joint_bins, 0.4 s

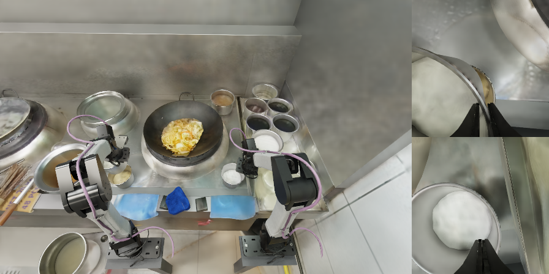R joints 8 100 49 -20 1 23, 345 -216 81, 32 3 -95, -25 -96 -12, 0. L joints 20 100 67 -33 3 20, 380 388 156, 39 9 -92, 0 -100 -10, 6. Camera -128 -9 917, 64 -2 -77, -2 -100 1

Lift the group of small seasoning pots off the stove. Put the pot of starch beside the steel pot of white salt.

157 138 146 110 145 140 108 128 128 128 128 128 128 0
